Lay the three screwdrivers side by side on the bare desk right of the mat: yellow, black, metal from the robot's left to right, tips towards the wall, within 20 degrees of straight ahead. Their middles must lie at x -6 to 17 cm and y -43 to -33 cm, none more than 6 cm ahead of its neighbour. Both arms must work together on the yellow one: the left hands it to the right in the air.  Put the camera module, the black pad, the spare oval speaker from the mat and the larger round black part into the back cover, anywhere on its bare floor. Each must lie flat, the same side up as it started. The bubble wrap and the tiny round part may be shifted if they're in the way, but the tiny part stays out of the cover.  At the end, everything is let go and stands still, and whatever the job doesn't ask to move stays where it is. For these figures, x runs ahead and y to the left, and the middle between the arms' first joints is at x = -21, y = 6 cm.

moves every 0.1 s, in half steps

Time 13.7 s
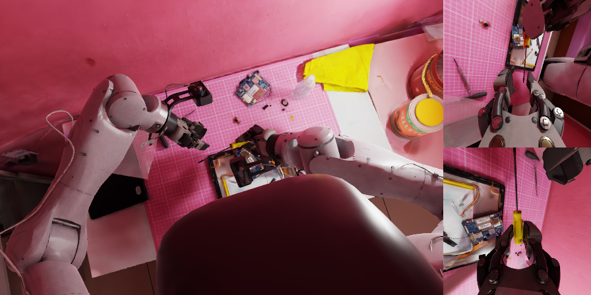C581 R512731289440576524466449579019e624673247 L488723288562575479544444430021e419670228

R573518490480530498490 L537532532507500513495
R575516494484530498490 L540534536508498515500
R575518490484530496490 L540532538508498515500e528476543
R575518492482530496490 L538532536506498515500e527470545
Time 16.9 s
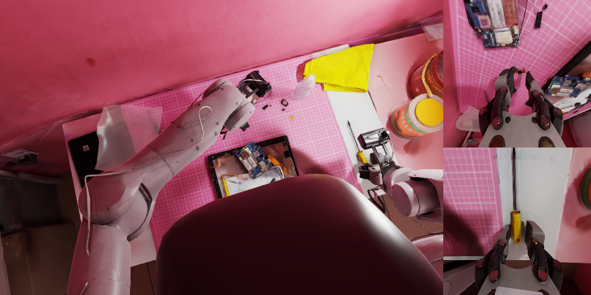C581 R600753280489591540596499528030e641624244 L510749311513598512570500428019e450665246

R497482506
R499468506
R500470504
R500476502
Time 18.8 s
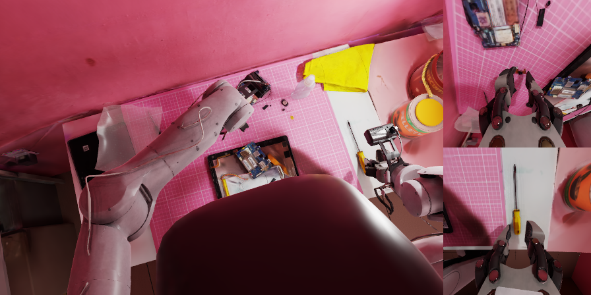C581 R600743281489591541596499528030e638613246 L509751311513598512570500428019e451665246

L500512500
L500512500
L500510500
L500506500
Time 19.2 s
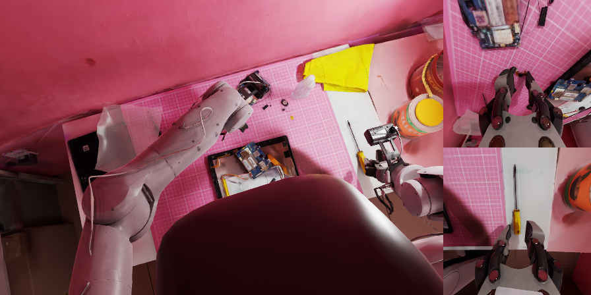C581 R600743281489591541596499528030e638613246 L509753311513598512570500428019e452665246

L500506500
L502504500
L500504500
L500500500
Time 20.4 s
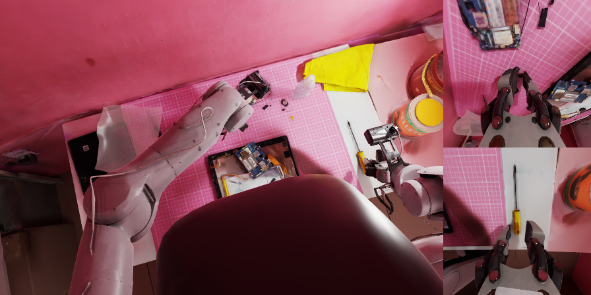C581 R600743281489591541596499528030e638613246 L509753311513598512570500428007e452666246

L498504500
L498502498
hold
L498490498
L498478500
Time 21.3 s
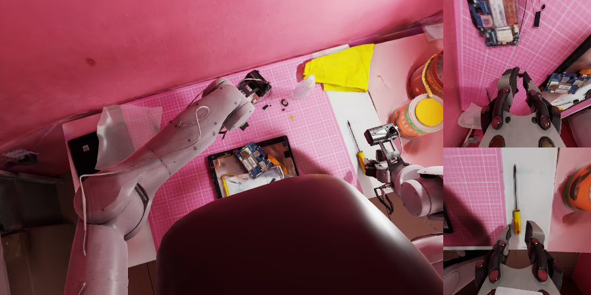C581 R600743281489591541596499528030e638613246 L509747310513598512569500428007e449664247

L500494504
L500494504
L500494504
L500496502
hold
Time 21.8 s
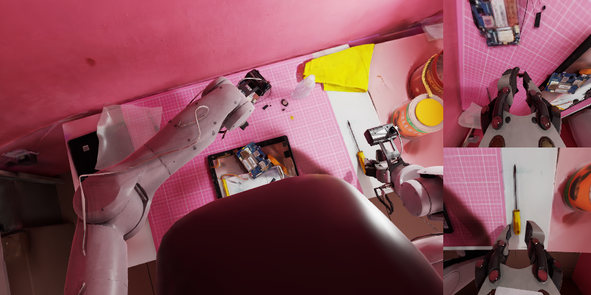C581 R600743281489591541596499528030e638613246 L509746311513598512569500428007e448664246

hold
hold
R479492506498492498491 L481488490
R459484512497484494491 L460478480
R437486522497476492494 L444480474
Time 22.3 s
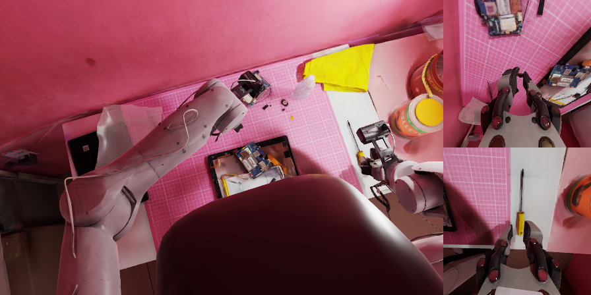C581 R595741282489592538593496536022e638614246 L504743308513598512570500428007e441664245

R429496523497470492500 L441484470
R425502520495468491500 L439490465
R428504519495470491500 L440492463
R425502520497470492500 L440492463
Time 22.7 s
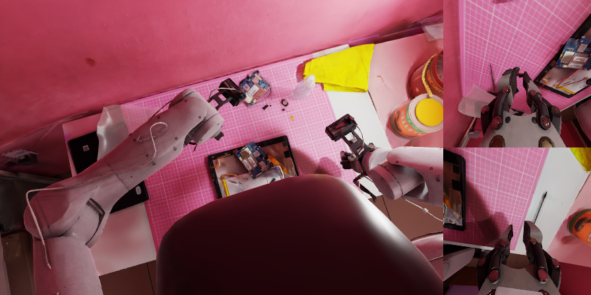C581 R582741286489594532583491555021e640623246 L493741302513598512569500428007e428663240

R427504520495470493500 L439492465
R429504525494470495500 L440494463
R430504531496470496500 L440494461
R428500539496472496500 L438494463e443478466
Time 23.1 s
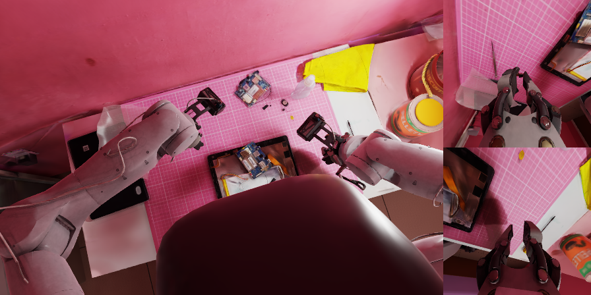C581 R568742290489596524563488577021e639649240 L478738295513598512570500428007e415661232

R425498540496472498500 L438494463e445474464
R425498544498470498500 L435494465
R433498545496468496500 L439496465
R435498547496468498500 L439498465
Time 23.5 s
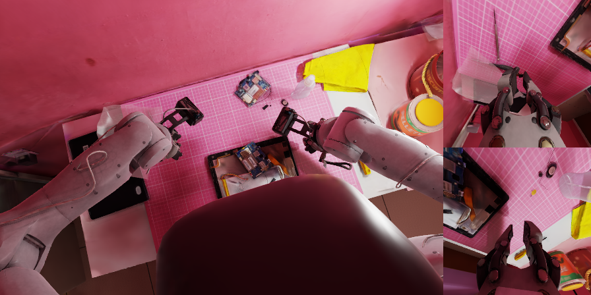C581 R555742297488598517542489590021e629668244 L465737288513598513570500428007e404656224

R436498552498470498500 L440500463
R443498548496468498500 L440502463
R445498546496468498500 L440502461
R451498545496468498500 L438504461
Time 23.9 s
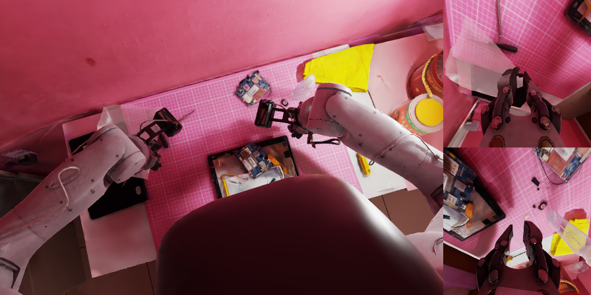C581 R545742305487598512522491597021e619675252 L454737282513598512570500428007e397653215

R453498541496468498500e454498559 L438506463
R458498540496468498500e457486560 L438506463
R464498540496466498500 L438508463
R466502537496468498500 L438510463
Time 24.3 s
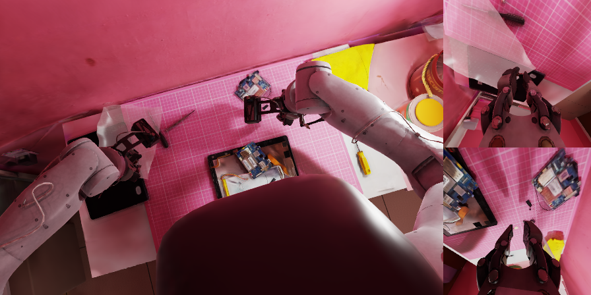C581 R536742313486599504493495600021e609674264 L439737274513598513570500428007e391648203

R466506533496468500500 L438512461
R471512525496466500500e467476545 L438512461
R476514522496468500500e471470543 L438512461e489488451
R488516521496468498500 L438510461e491488453
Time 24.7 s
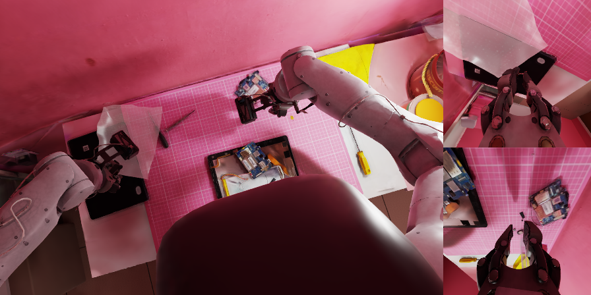C581 R531745317486599497468498595021e603670272 L427739267513598512569500428007e388644194

R488518517496468500500 L440510461
R491520509496468502500 L441516466498498502500
R501518510498466500500 L443522468
R516512516502476496500 L455534471
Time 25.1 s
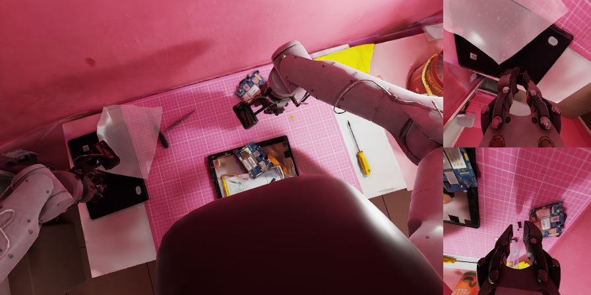C581 R529749317484598490447500585021e599659280 L415742262513598513570500428007e387641188

R518506518503488494500 L463544474
R504504504 L480546482
R504502504 L491546489
L503536494
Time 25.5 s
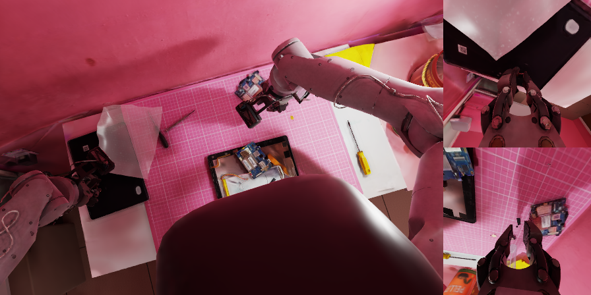C581 R530749318486598490444500583021e598655283 L411749259512598512570500429007e387642187

Re493470513 L503528494
Re492464517 L502516496498500500515
R505498507 L502508496498500500515
L500504496500500500510
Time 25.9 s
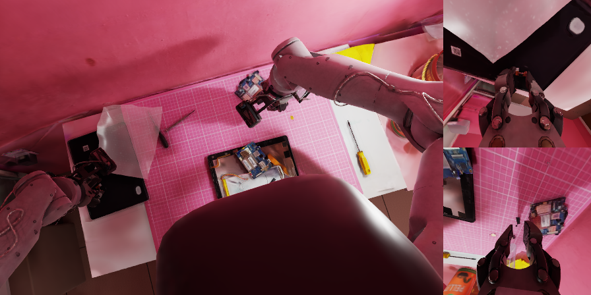C581 R530749318486599491444500583021e597652285 L411752259512599512570500429019e388644189

L500502496
Re491468513 L501486494
Re488462515 L498472496
R505498507 L496470502
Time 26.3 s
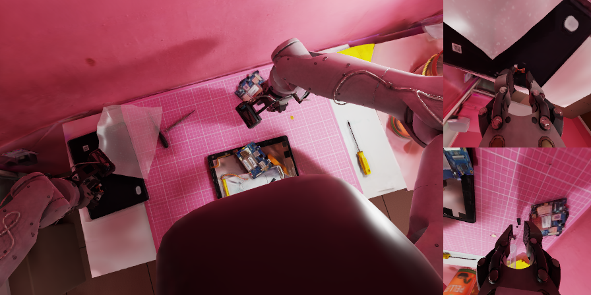C581 R530749318486599490444500583021e595648286 L411749258512599511570500429021e387642187

L498474502
L500478500
Re489470511 L500480502
Re487466513 L498484502
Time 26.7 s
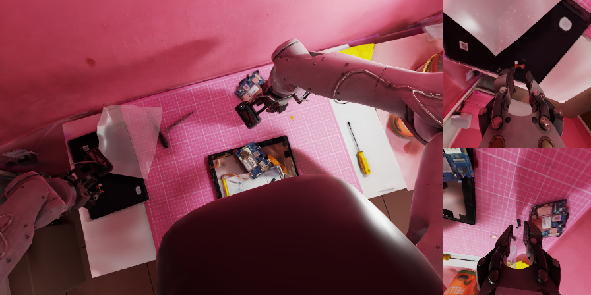C581 R530750318486598490444500583021e594646287 L411745258512599511570500429021e387640186

R504498504 L498484502
R500498502 L500484500
L500484502
Re489474509 L500488502
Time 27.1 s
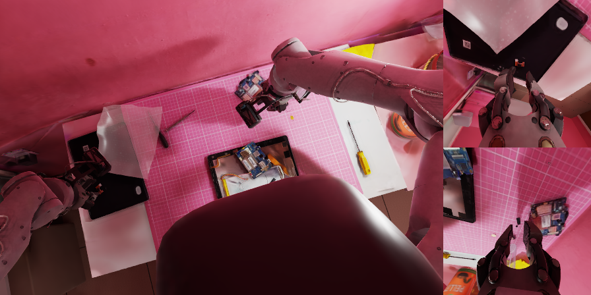C581 R530749318486598490444500583021e593644288 L411743258512599511570500429021e386639185

Re489476507 L500492502
R504500502 L500496500
hold
hold
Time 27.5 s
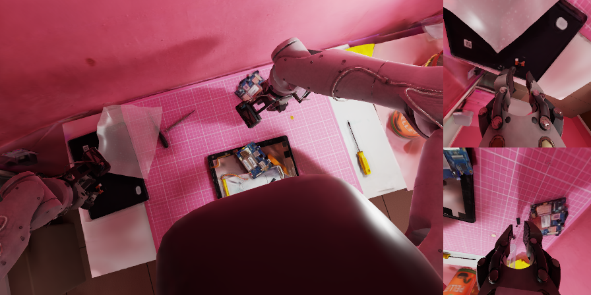C581 R530749318486599490444500583021e592642288 L411743258512599512570500429021e386639184

hold
hold
hold
hold
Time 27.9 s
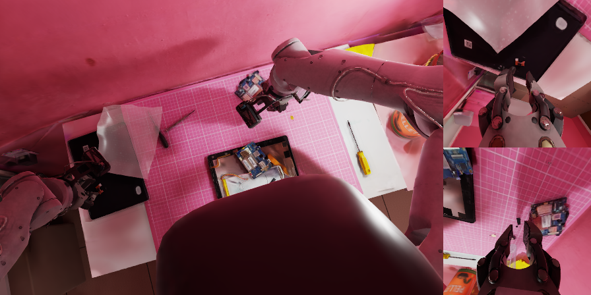C581 R530749318486599490444500583021e592642289 L411742258512599512570500429021e386638184

hold
R500504500
R500510500500502500500
R500512500
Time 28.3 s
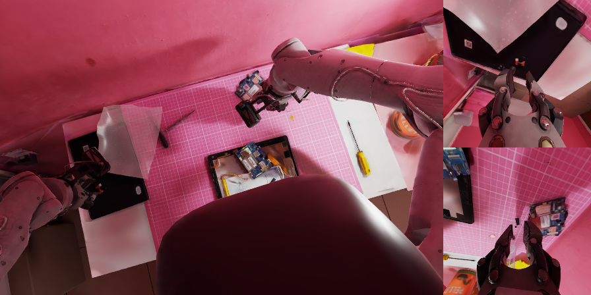C581 R530750319486599491445500583021e592642289 L411742258512599512570500429021e386638184

R502514496
R500514496e487492505
R502510496e485486506
R504506502
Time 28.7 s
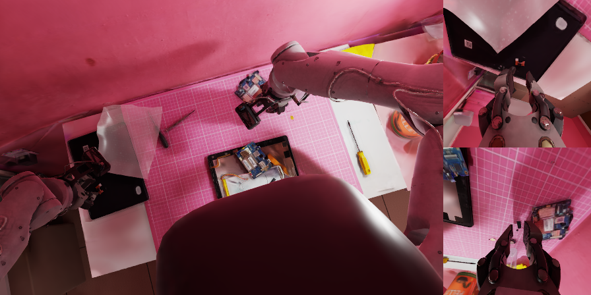C581 R530752318486598490445500583021e590641289 L411742258512599512570500429021e386638184

R502504504
R502506500
R500508498
R502508498e487490505
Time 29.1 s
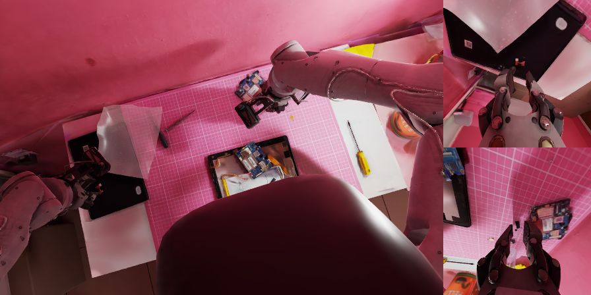C581 R530753318485598490445500584021e589641289 L411742258512599512570500429021e386638184

R502508498e487488505
R504504500
R500500500
hold
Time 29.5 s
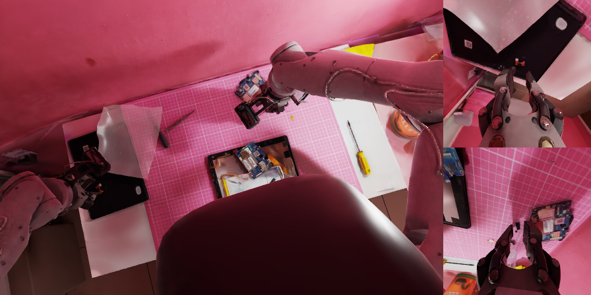C581 R529753318486598490445500583021e587640290 L411742258512599512570500429021e386638184

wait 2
R500502500
R500504500
R500504500500500500486
R502504498500500500486
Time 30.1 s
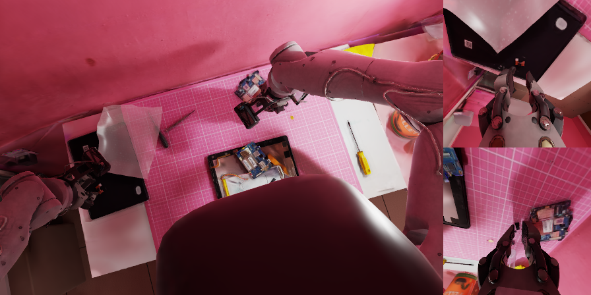C581 R529753319486599491445500583010e587640290 L411742258512599512570500429021e386638184

R502504498500500500493
R502504498
R502504498
R502504496
R502490496
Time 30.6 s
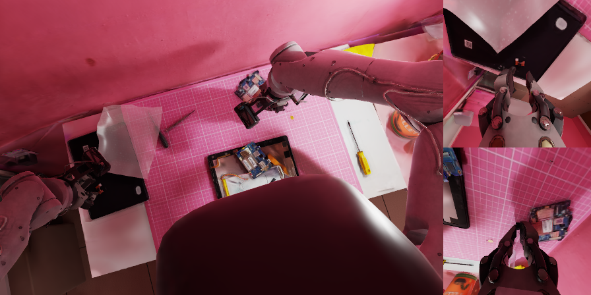C581 R529753318486599491445500583006e587639290 L411742258512599512570500429021e386638184

R502478498
R500464502
R500454504e506460503
R498470504e502470502
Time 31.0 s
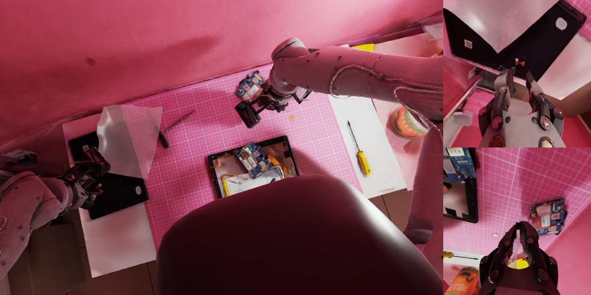C581 R530747318486599490445500584006e589635290 L411742258512599512570500429021e386638184

R499488506
hold
hold
R479490490 L498482502508488499500
R460482478 L496466504516478498500
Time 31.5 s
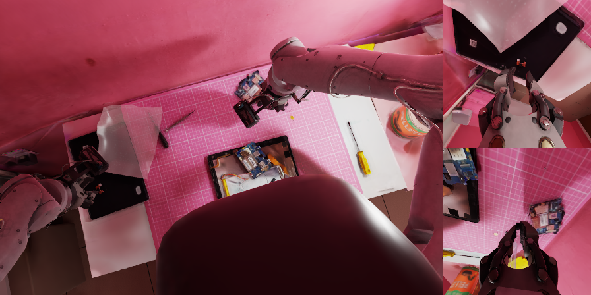C581 R528746317486599491445501584006e587634291 L410739259512598517574503433021e386636182

R443482468 L486456503521472496500
R435486467 L481450504521470496500
R433492465 L467448509521470494500
R433494465 L461448512523472492500
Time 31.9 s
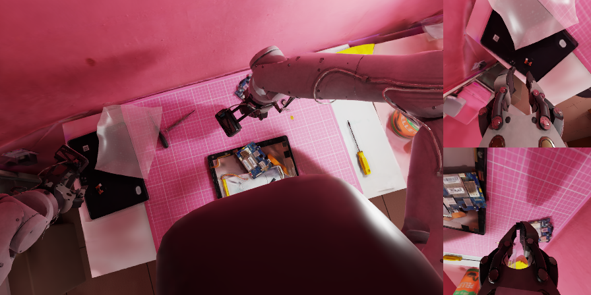C581 R516744310486599491446500584006e581633291 L405728261511593536587509451021e387628172

R436496461 L452448513523470492500
R436496459 L456448513523472490500
R436496459 L456446513523472490500
R434498461 L457444512521472488500
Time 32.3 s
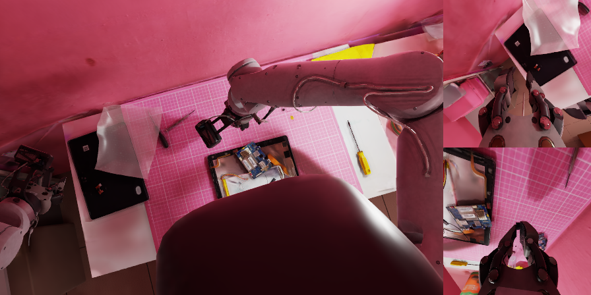C581 R505743304486599491445500584006e574633292 L398718264509585552595509470021e388621165

R434498461e466524498 L459442512524474486500
R436496463e466526496 L458442514524474486500
R438496461497500506500 L459444512519478488500
R441498466499500508500 L460442514517482490500
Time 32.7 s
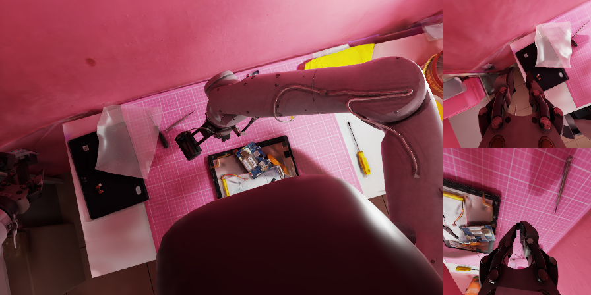C581 R491743296484598491445499583006e567638291 L389704268507573568599501489021e391615159

R460498478 L469460509511488493500
R457498473500500504500 L484484502504494498500
R445498470501500506500 L496498500
R436496459501500508500e473526491
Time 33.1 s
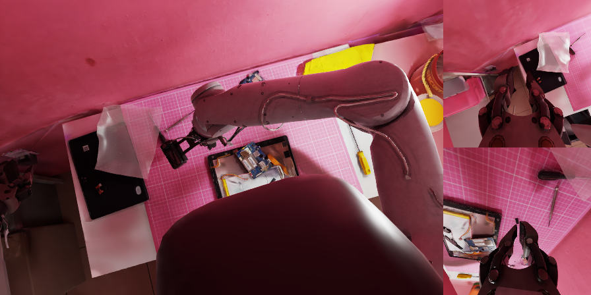C581 R481742290481598492445496584004e561640290 L386701268505571570600499493021e392613157

R438496461499500508500e475530491
R436498459499500510500
R436498463501500508500
R438498459499500508500
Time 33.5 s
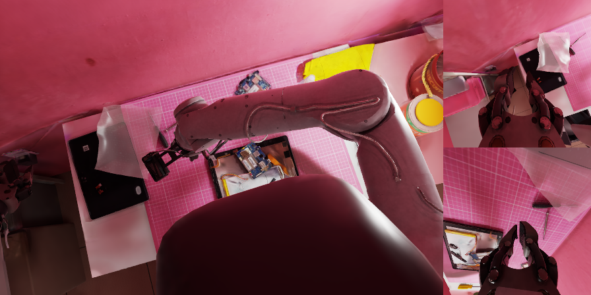C581 R469742283475596492446493584004e555644288 L386701268505571570600499493021e392613157

R436496461499500508500
R438498461499500508500
R436496459501500508500e466530480
R436498459501500508500e466532478
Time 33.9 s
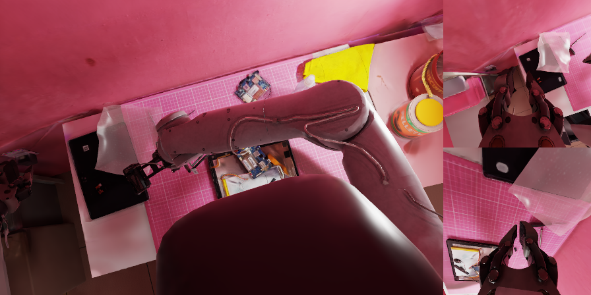C581 R458741277470595493446489584004e549648285 L386701268505571570600499493021e392613157

R436498457499500508500
R438498459499500508500
R436496459499500508500
R436498459499500508500
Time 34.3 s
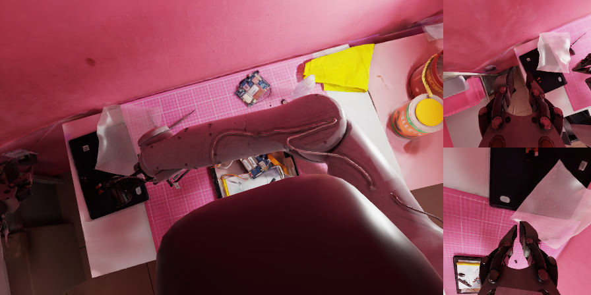C581 R446741269465594493447487584004e540651280 L386701268505571570600499493021e392613157

R436496459501500508500e463530466
R438498459501500508500e466532462
R438500455497502510500
R442506462499502508500
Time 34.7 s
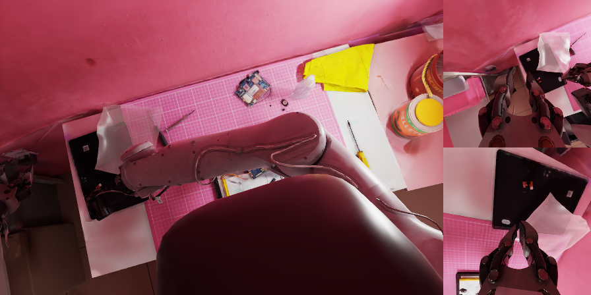C581 R432741260459591494449482584004e532657272 L386701268505571570600499493021e392613157

R443512466499500508500
R453524473499500508500
R462534478501500506500e475536451
R473538485501502506500e485538456
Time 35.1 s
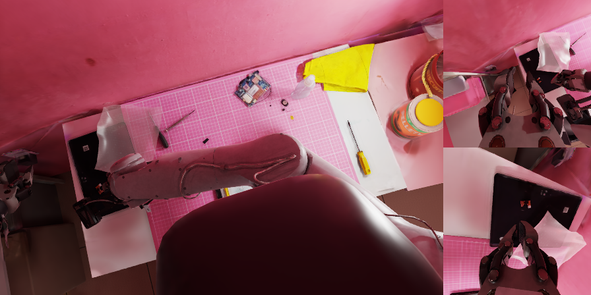C581 R423745257455589496449478583004e526661265 L386701268505571570600499493021e392613157

R478538482495502508500
R489530493
R496524498
R496512498500500500519
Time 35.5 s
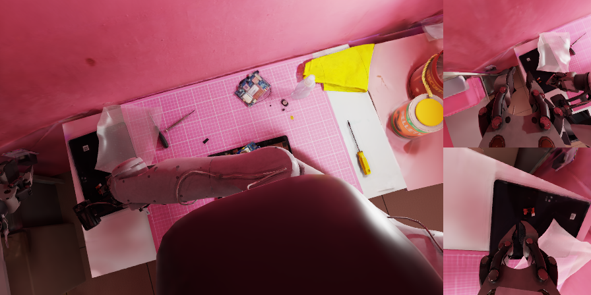C581 R420751255452587494450478584007e524664259 L386701268505571570600499493021e392613157

R500504498500500500519
R500500500500500500512
Re507512495
R506484503e517512510
